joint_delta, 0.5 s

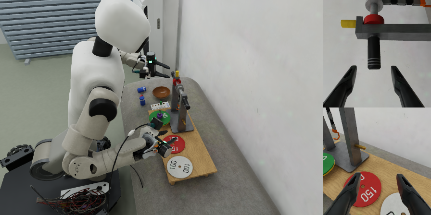R joints 24 -25 -14 -41 27 25 19, 211 -180 203, 84 47 -28, 49 -87 0, 46. L joints -24 60 -31 -13 33 11 -21, 299 154 260, 65 -76 0, 0 0 -100, 46. Camera 41 -712 827, 19 73 -66, 97 -25 0

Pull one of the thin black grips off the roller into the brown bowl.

L425423462532537452530500
